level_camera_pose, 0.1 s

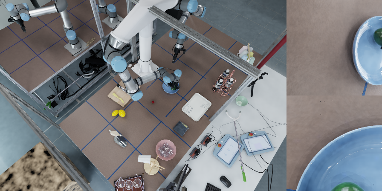R 354 1898 1069, 0 100 0, -73 0 68, 65. L 354 1757 1340, -22 84 -49, -33 -54 -78, 51. Camera 1939, 0 89 45, 100 0 0
R589975517500600500427500568065 L589939585478584451467446422051

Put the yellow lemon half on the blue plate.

R589972517500600500427500569065 L589939585479584451467446422050
